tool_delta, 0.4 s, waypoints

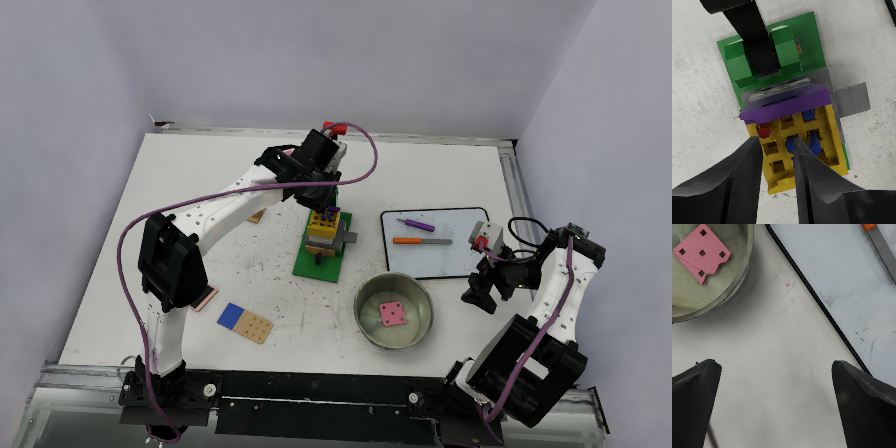R 299 781 356, -61 69 39, 53 -1 85, 76. L -31 782 553, 26 84 48, 89 -1 -46, 21. Camera 935, 1 84 54, 100 -1 0

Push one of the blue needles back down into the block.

R500500500500500500501 L500497501501500499501
